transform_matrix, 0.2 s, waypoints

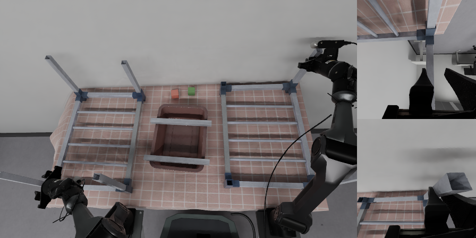R 565 -460 240, 76 -4 -64, -4 -100 1, 20. L 111 583 171, 16 85 -51, -98 18 0, 49. Camera 5 -2 941, 42 9 -90, 0 -100 -9
right matrix: 0.643 -0.041 0.764 0.565 -0.020 -0.999 -0.036 -0.460 0.765 0.008 -0.644 0.240; gripper: 0.020
left matrix: -0.097 -0.983 0.156 0.111 -0.499 0.183 0.847 0.583 -0.861 0.004 -0.509 0.171; gripper: 0.049

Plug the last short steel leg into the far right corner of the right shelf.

right matrix: 0.650 -0.038 0.759 0.565 -0.020 -0.999 -0.032 -0.459 0.760 0.006 -0.650 0.226; gripper: 0.050
left matrix: -0.100 -0.982 0.159 0.111 -0.499 0.188 0.846 0.583 -0.861 0.006 -0.509 0.170; gripper: 0.050
